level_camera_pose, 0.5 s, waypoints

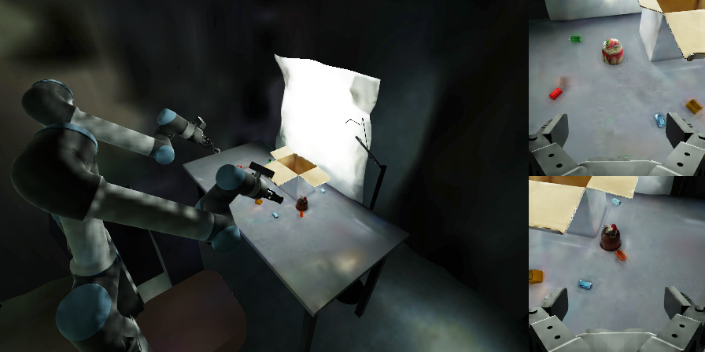R 26 615 766, 46 69 55, 76 0 -65, 85. L -253 607 1143, 63 70 32, 45 0 -89, 85. Camera 873, 0 57 82, 100 0 0
R506654441546569555576500435085 L437652536563570532545500411085

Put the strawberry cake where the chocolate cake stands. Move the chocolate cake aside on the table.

R531683472537571559585500447085 L471677556564571528540499408085
